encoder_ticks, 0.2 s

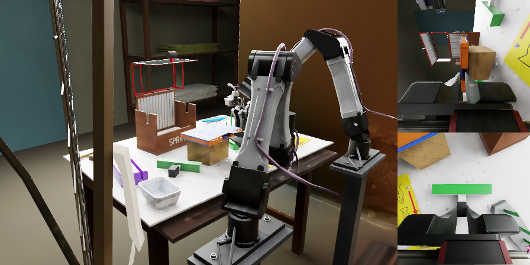R joints 6 112 65 -16 -41 -52, 397 -173 22, 27 69 -67, 93 -36 0, 22. L joints -72 121 37 79 -58 86, 273 4 100, 97 -23 -3, -3 1 -100, 13. Camera -345 777 427, 68 -67 -31, -71 -71 -1
2119,3317,2782,1870,1578,1459,22,1233,3421,2475,2948,1382,3032,13

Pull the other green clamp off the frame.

2119,3317,2782,1870,1578,1459,12,1233,3421,2474,2953,1387,3033,12
